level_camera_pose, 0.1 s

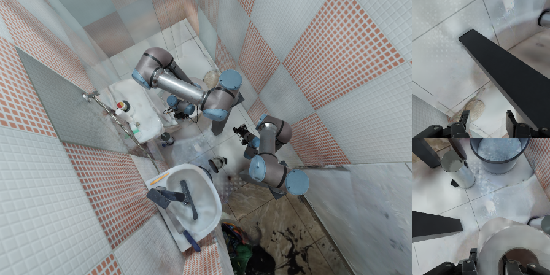R -181 1605 431, 18 97 -14, -98 16 -15, 30. L 278 1773 378, -41 73 54, -89 -45 -6, 50. Camera 2267, 0 99 16, 100 0 0
R455901358518597486402516485030 L570943344459573554411455494050

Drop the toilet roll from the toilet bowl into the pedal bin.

R459907330517598496404516476000
